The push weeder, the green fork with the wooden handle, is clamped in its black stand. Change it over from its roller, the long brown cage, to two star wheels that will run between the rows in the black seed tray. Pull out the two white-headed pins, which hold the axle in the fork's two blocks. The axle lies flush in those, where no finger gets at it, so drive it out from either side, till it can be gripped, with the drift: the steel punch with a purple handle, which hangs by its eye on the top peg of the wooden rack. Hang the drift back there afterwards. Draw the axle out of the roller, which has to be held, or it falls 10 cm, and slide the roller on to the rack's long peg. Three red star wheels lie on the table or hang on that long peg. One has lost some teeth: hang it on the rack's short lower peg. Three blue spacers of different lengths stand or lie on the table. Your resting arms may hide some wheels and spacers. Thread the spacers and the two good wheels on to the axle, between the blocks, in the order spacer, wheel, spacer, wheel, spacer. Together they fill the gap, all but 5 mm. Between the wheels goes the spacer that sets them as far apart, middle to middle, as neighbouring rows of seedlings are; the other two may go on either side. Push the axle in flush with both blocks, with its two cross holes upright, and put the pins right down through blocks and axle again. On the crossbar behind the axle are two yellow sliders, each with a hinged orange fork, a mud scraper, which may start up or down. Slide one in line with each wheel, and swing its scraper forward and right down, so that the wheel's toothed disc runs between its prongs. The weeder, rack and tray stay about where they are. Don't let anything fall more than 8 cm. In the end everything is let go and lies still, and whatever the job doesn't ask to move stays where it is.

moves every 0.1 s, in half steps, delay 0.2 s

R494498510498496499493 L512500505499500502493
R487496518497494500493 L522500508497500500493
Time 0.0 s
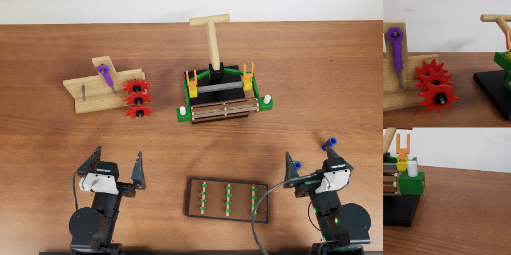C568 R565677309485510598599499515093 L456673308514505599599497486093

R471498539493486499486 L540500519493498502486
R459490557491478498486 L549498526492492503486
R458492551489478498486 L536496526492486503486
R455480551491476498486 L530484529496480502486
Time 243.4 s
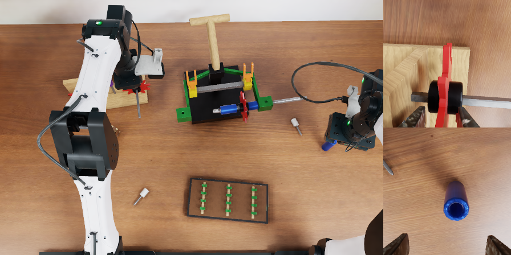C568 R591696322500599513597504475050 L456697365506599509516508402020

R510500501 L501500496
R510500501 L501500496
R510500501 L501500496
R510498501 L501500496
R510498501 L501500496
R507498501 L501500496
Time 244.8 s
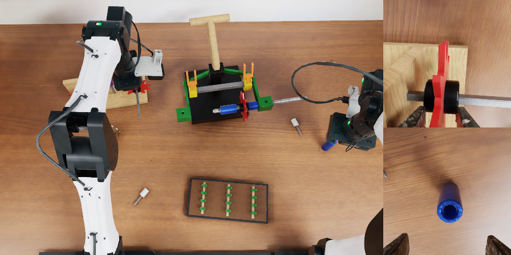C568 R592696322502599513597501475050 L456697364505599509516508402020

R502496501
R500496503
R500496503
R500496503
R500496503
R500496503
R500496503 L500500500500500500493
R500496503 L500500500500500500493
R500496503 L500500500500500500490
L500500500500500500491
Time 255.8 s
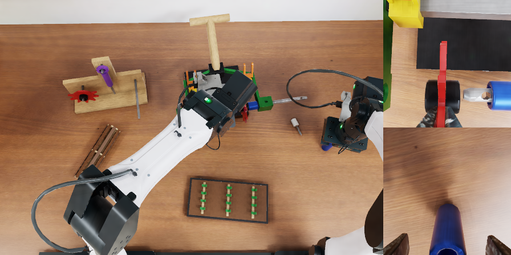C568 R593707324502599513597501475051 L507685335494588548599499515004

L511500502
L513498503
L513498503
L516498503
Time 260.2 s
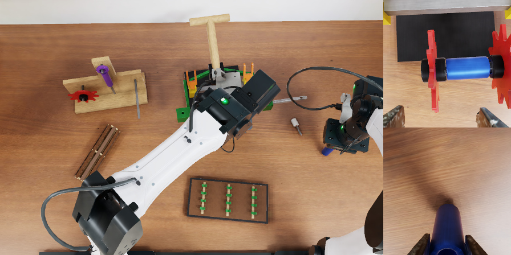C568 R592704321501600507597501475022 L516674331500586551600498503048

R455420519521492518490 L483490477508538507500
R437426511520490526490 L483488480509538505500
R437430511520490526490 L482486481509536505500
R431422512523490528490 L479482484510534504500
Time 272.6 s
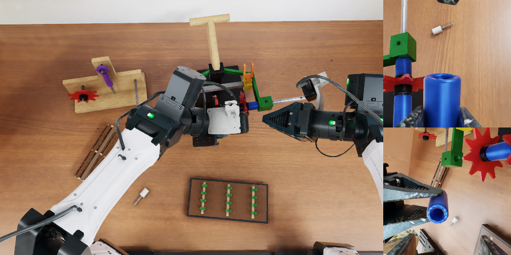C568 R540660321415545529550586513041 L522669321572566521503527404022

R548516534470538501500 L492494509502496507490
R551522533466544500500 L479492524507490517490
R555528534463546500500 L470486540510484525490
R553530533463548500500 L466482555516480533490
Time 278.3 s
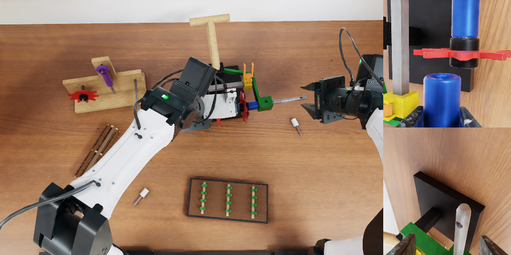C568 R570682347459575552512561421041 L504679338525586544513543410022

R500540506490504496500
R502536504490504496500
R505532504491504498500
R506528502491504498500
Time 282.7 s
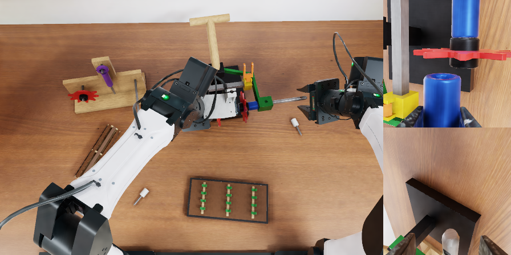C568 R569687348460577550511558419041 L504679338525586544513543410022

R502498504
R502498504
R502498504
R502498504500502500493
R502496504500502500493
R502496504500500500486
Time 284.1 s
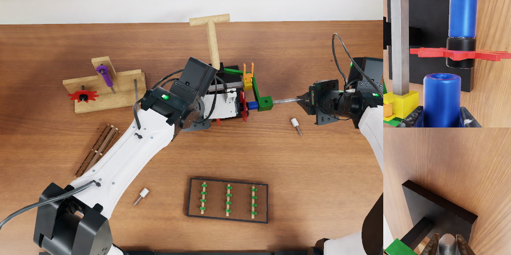C568 R569688347461578549511557418010 L504679338525586544513543410022

R506496505501502498491
R509498505
R513500503
R514502505
R514502505
R513504503
R513504503
R513504503
R513504503
R513504503
R513504503
R510502504
R509502502
R507502501
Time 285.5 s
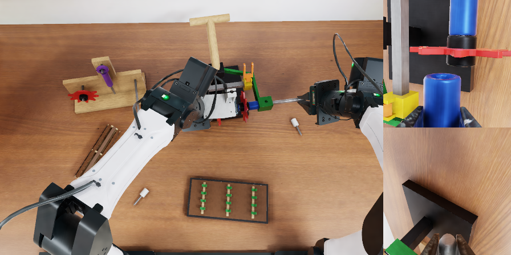C568 R569689348460577549511557419010 L504679338525586544513543410022

R507502501
R507502501
R507502501
R507502501
R507502501
R507502501
R506502502
R504502501
R504502501
R504502501
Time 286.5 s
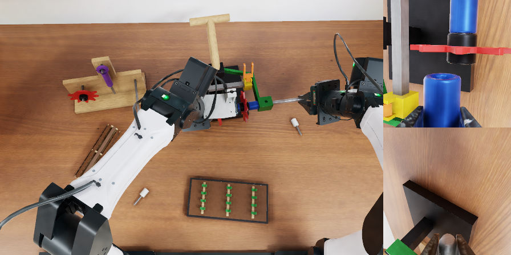C568 R570689348460577549511558419010 L504679338525586544513543410022

R504502501
R504502501
R504502501
R504502501
R504502501
R504502501
R504502501
L500504500
L500506500
L502512501
L500520500
L500522497
L498524493
L500522494
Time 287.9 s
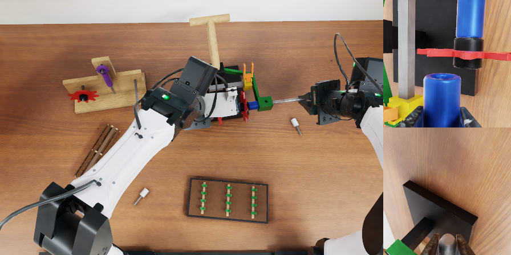C568 R570689348460577549511558419010 L505679339525585546513544411022

L498518496
L497516495
L495516493
L495514493
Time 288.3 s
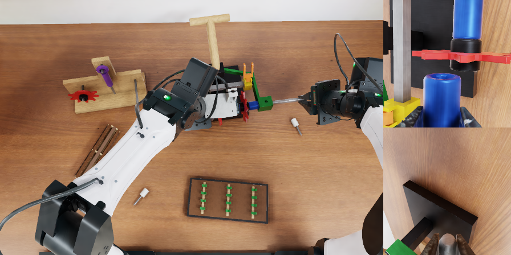C568 R570689348460577549511558419010 L505680339525585546513544411022

L495514493
L497512495
L497512495
L497512495
L497512495
L497512495
L497510495
L497508497
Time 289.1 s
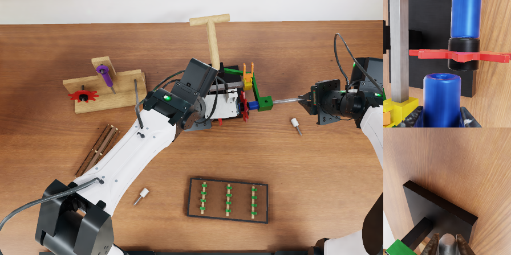C568 R570689348460577549511558419010 L505681339525586545513543411022

L498504499
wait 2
L500506500
L500510500
L499516502
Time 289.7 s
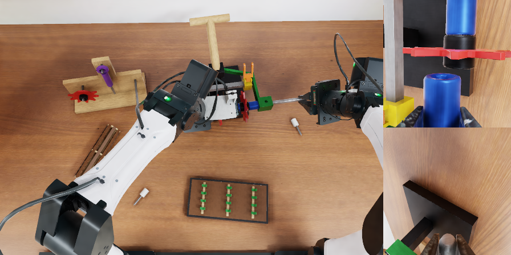C568 R570689348460577549511558419010 L505681339525586545513543411022

L498520499
L498522499
L497522500
L497516500
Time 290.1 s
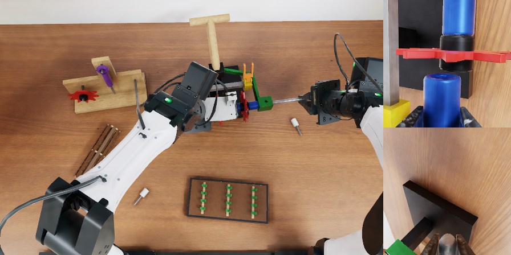C568 R570689348460577549511558419010 L505684339525586545513543411022

L497516500
L497516500
L497514500
L496514499
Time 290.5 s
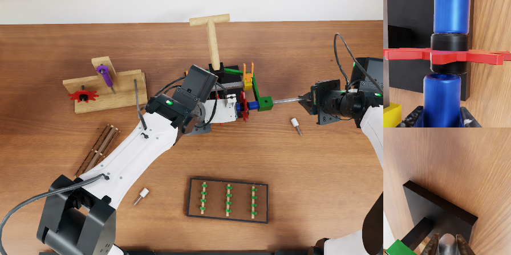C568 R570689348460577549511558419010 L505686339525586545513543411022

L497512500
L497508500
L497506500
hold
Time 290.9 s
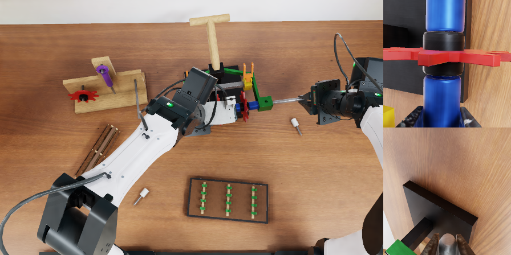C568 R570689348460577549511558419010 L505688339525586545513543410022

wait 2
R493500499
R487498499
R483498498
R479496497500498500491
R470496495
R463496494
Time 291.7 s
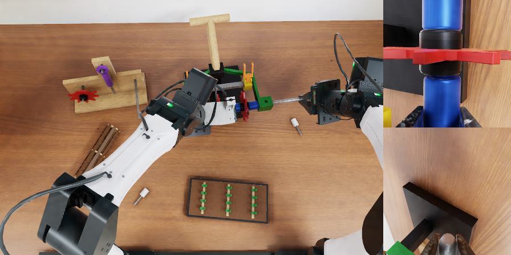C568 R570689348461578550511557419010 L505689339525586544513543410022

R456496493
R445496490500498506491
R434494485499496510491
R424494484500494516491
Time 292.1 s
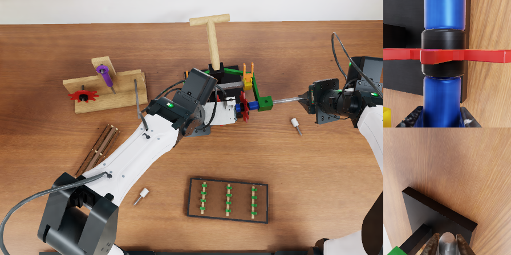C568 R570689349466580551512557419010 L505689339525586544513543410022

R412494482500490518491
R401494480499486523491
R401494480499484526491
R394494479499480528491
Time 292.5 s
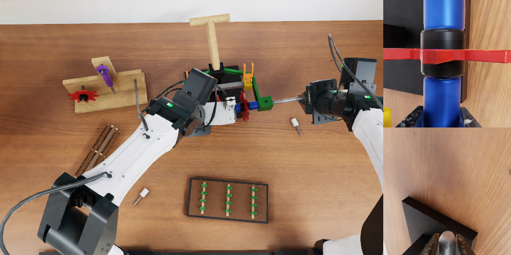C568 R570689349474581552512556418010 L505689339525586544513543410022

R386494478499478531491
R382494477498476533491
R381494478498474536491
R375494476498472538491
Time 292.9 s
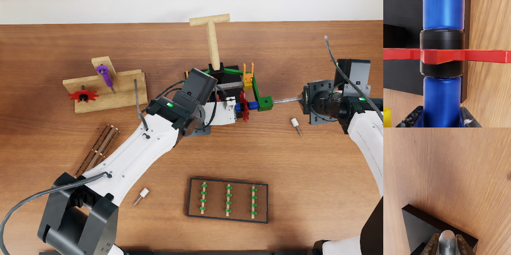C568 R571689349480582554511556418010 L505689339525586544513543410022

R369494476497470540491
R364494474497468543491
R358494474497468543491
R359494473497466546491
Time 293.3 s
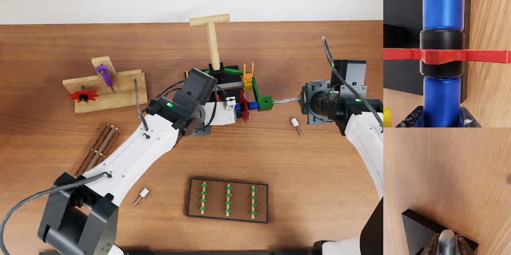C568 R571689349484582554511556418010 L505689339525586544513543410022

R361494474496466547491
R359494473495464549491
R359494473495464549491
R361494474495464549491
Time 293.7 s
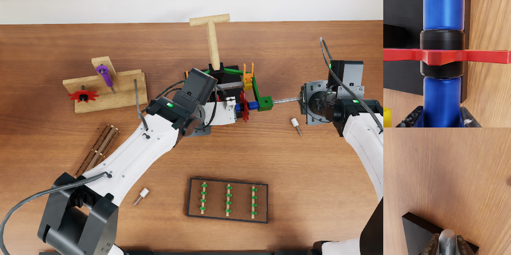C568 R571689349487582555511557418010 L505689339525586544512543410022

R359494473496462550491
R359494473496462550491
R359494473496462550491
R359494473496462550491
R359494473496462550491
R359494473496462550491
R359494473496462550491
R359494473496462550491
R500500500500500500491
hold
R492500501
R486500501
R482498500
R479496497500494503491
R477496496500494503491
R477494496502494504491
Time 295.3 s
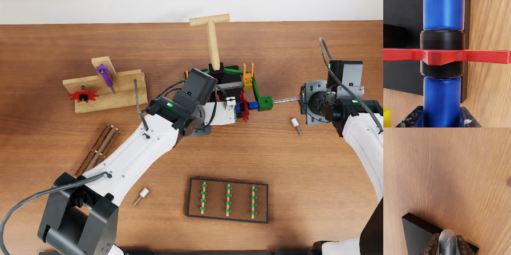C568 R571689349488582555511556418010 L505689339525586544512543410022

R477494496500494506491
R477494496500494506491
R477494496500494506491
R477494496500494506491
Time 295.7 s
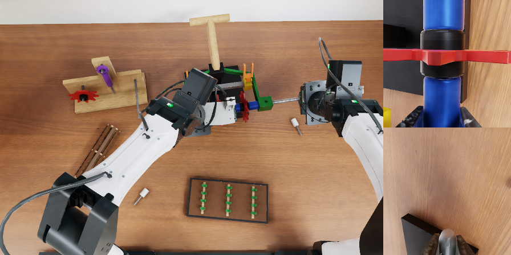C568 R571689349488583555512556418010 L505689339525586544512543410022

R477494496500494506491
R477494496500494506491
R477494496500494506491
R477494496500494506491
R477494496500494506491
R477494496500494506491
R477494496500494506491
R477494496500494506491
R477494496500494506491
R477494496500494506491
R477494496500494506491
R477494496500494506491
R477494496500494506491
R477494496500494506491
R477494496500494506491
R477494496500494506491
R477494496500494506491
R477494496500494506491
R477494496502494507491
R477494496502494507491
R477494496500494506491
R477494496500494506491
R477494496502494507491
R477494496502494507491
R477494496500494506491
R477494496500494506491
R477494496502494507491
R477494496502494507491
R477494496499494507491
R477494496499494507491
R477494496502494507491
R477494496501494508491
R476494495501494508491
R474494496501494508491
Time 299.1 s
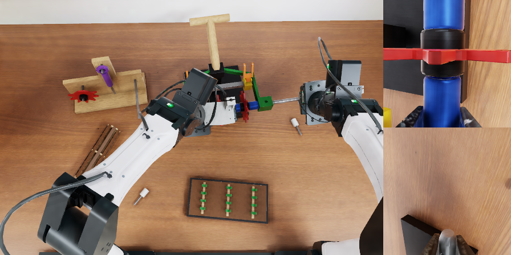C568 R571689349489583555512556418010 L505689339525586544512543410022

R477494496501494508491
R477494496501494508491
R474494496501494508491
R474494496501494508491
R476494497501494508491
R476494497501494508491
R474494496501494508491
R474494496501494508491
R474494496501494508491
R474494496501494508491
R470492495502494507491
R467488492503494508491
R470488492503494508491
R470490492502494510491
R470490492502494510491
R470490492502494510491
R470490492502494510491
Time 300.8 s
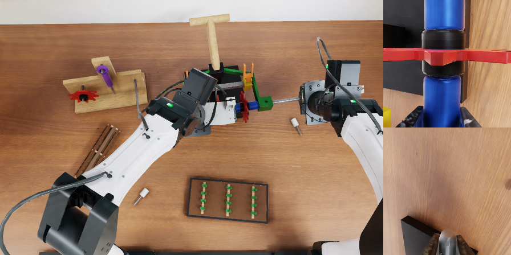C568 R571689349491583555512556418010 L505689339525586544512543410022

R470490492502494510491
R470490492501494511491
R470492492501494511491
R470490492502494513491
R470490492502494513491
R470492492501494511491
R470492492501494511491
R470490492502494513491
R470490492502494513491
R465492491501494511491
R460494489501494511491
R455494487501494511491
R450494488501494511491
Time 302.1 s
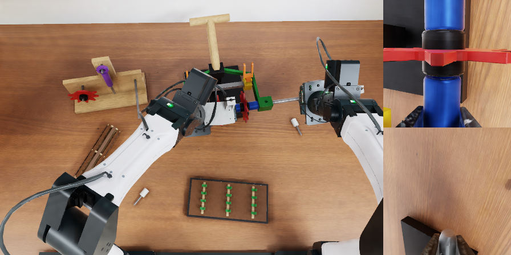C568 R571689349491583555513556418010 L505689339525586544512543410022

R450496488501492514491
R451496486501492517491
R450496488500490518491
R450496488500488518491
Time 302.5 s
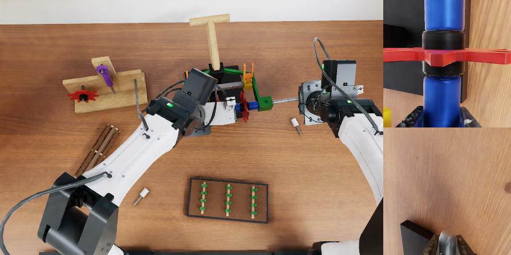C568 R571689348495583556513556418010 L505689339525586544512543410022

R450496488500488518491
R450496488500488518491
R450496488500488518491
R450496488500488518491
R450496488500488518491
R457494489501488517491
R464494490501488517491
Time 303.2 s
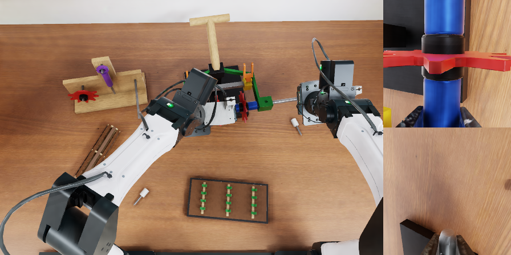C568 R570689348495583555512556418010 L505689339524586545513543411022

R465494491501488514491
R465494491501488514491
R465494491501488514491
R465494491500488516491
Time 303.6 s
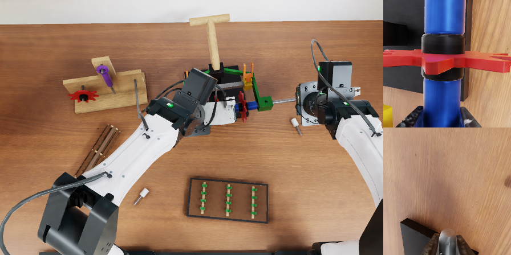C568 R569689348495583556511556418010 L504689339524586545513543411022

R467494492500488516491
R466494494501486514491
R466494494501486514491
R465494491500486516491
R467494492500486516491
R466494494501486514491
R460494491501486514491
R455494490500486516491
R447492491500486516491
R440492490500486516491
R431494488500486516491
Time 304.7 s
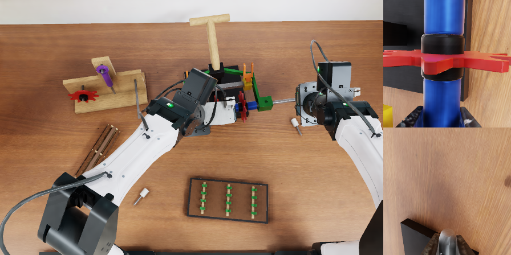C568 R569689348496583556511556418010 L504689339524586545513543411022

R427494487500486518491
R418496484500486518491
R408494484499484523491
R401494483497480524491
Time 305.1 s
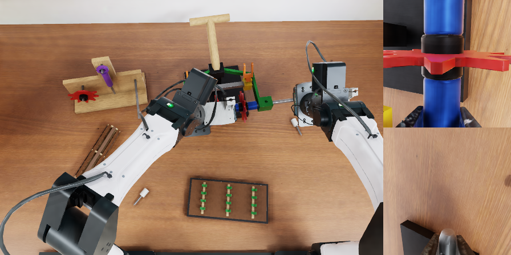C568 R568688348500582557511556418010 L505689339524586545513543411022

R394494485498478527491
R390494484498476530491
R387494484498472533491
R384492484497472534491
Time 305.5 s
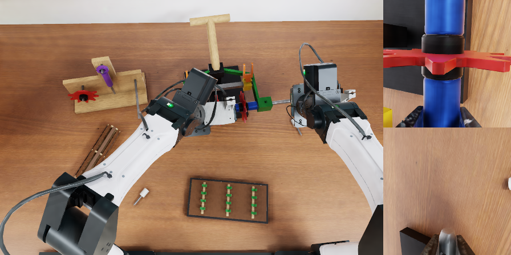C568 R568689347506582557510556418010 L505689339524586545513543411022

R384494484497470534491
R391492485497472534491
R423492488498476530491
R441492491498480527491
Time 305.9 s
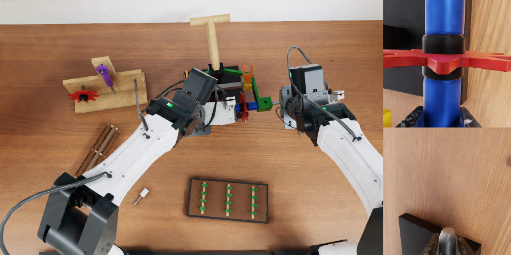C568 R560689346502582557512557418010 L505689339525586544513543410022

R445492490496480526491
R445492490497480524491
R446492492497480524491
R445492490497480524491
R447492491497480524491
R447492491497480524491
R447492491497480524491
R447492491497480524491
R447492491497480524491
R447492491497480524491
R447492491497480524491
R448492492497482524491
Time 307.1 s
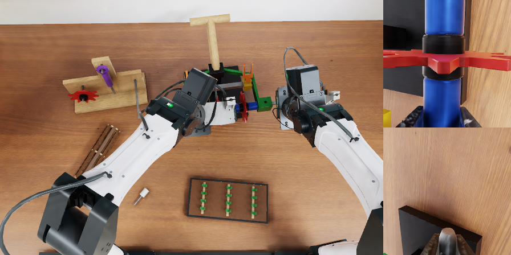C568 R558689346501582557512557419010 L505689339525586544513543410022

R454492492497484521491
R461492493497486519491
R466492494498486517491
R470492495498488514491
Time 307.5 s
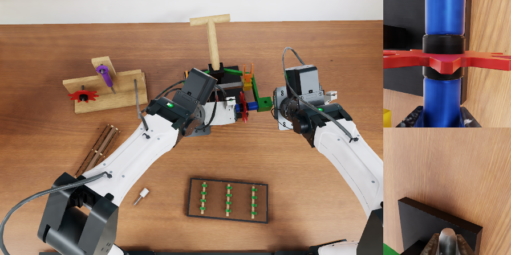C568 R556689346496582557512557419010 L505689339525586544513543410022

R471492493498488514491
R473492495498488514491
R473492495498488514491
R473492495498488514491
R473492495498488514491
R473492495498488514491
R473492495499490513491
R474492496499490513491
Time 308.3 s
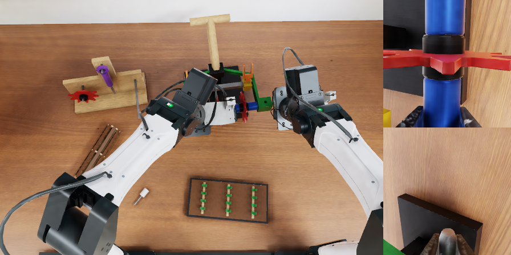C568 R555689345494582557512557418010 L505689339525586544513543410022

R477492496498490511491
R479492497499490510491
R479492497499490510491
R479492497499490510491
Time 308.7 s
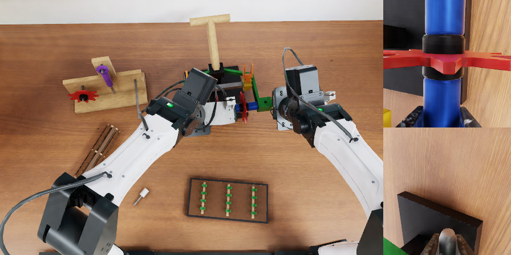C568 R554689345493582556511557418010 L505689339525586544513543410022

R479492497499492510491
R479492497499492510491
R479492497499492510491
R479492497499490510491
R479492497499490510491
R479492497499492510491
R479492497499492510491
R479492497501492508491
R479492497499492510491 L500500500501500498516
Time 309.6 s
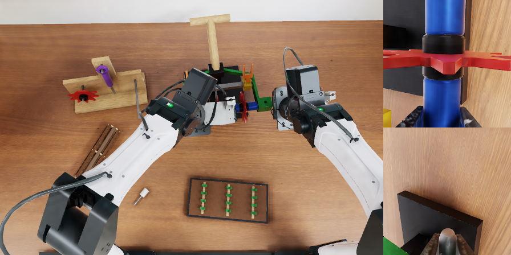C568 R554689345493582556511557418010 L505689339525586545513543410022

R479492497499492510491 L500500500501500498516
R481492497501492508491 L500500500500500500511
R487492499502494504491
R487492499502494504491
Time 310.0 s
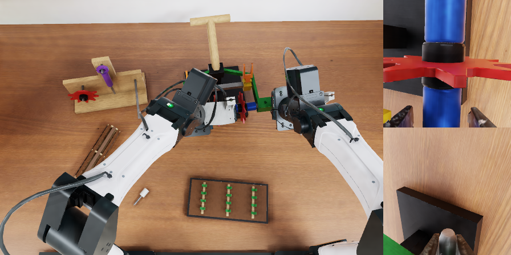C568 R553689345490583556511556418010 L505689339525586545513543410036

R487492499502494504491
R483492498502494504491
R479492497502492504491
R479492497502492504491
R479492497502492504491
R479492497502492504491
R479492497502492504491
R479492497502492504491
R479492497502492504491
R479492497502492504491
R479492497502492504491
R479492497502492504491
R479492497502492504491
R479492497502492504491
R479492497502492504491
R479492497502492504491
R479492497502492504491
R479492497502492504491
R479492497502492504519
R479492497502492504519
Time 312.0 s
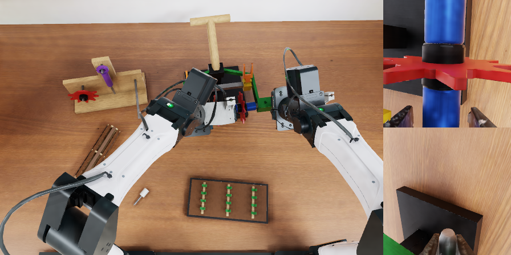C568 R553689345490583555511556418010 L505689339525586545513543410036

R480494499500494503514
R490504502
R490504502
R490504502
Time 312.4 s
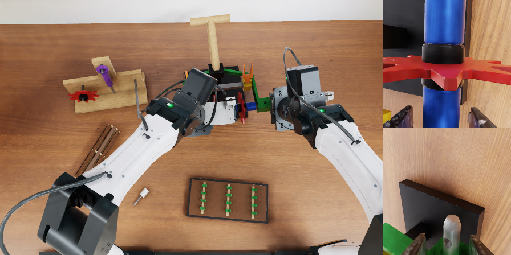C568 R552687344487582556511557419028 L505689339525586544513543410036

R499504504499496502500 L503494497
R510504506499496504500 L502488494
R525504508499490513500 L502472489
R540506511499484520500 L506454484
R555512513497480524500 L503430484507502495500
R568518517497480524500 L500412482508500491500
R569526518498484517500 L479404484508502491500
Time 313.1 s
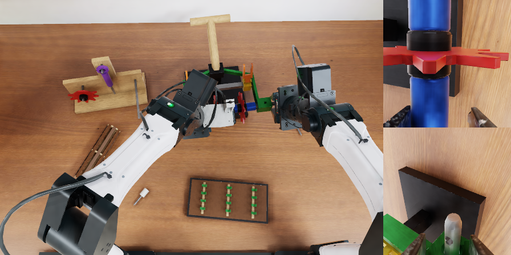C568 R551686344472580553511557419028 L503689336521588542511540409037

R568536519496490510500 L461406496509500489500
R561538516496496502500 L463420503509502489500
R558536516495504493500 L451432508511502491500
R556534515495508488500 L444442507509506489500
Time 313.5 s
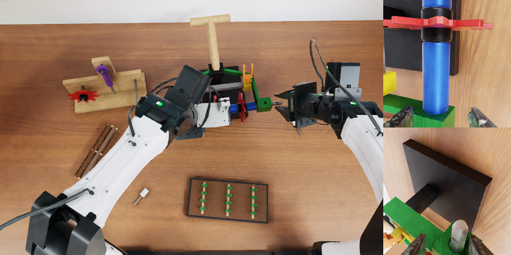C568 R553685345450572548510560421028 L498680333520589541512540409037

R558538516493514483500 L439446506508506491500
R564540518493516481500 L463456500507508492500
R568544519491518479493 L474464499507510492500
R568544519493520478493 L476468500507510492500
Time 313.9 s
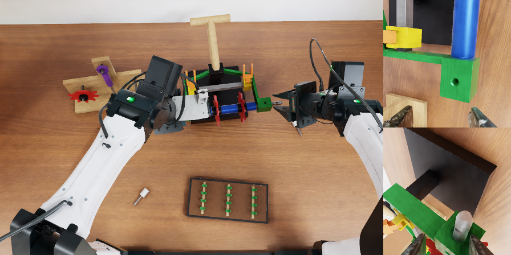C568 R552684344443568546511562422028 L487675335520588543515541410037

R569544521493520478486 L470468501507508492500
R569546521493522478487 L476468497507508492500
R569546521493522478490 L483470496507508492500
R571546519493522478494 L487472497507506492500
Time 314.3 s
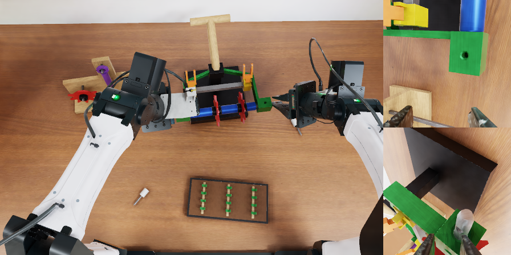C568 R551684344442568545512562422013 L482674336521588543513541410037

R569546521493522478500 L488474495507506492500
R569546521493522478500 L488476495505504494500
R569546518493522478500 L487478494505504494500
R571546519493522478500 L490480494505504494500
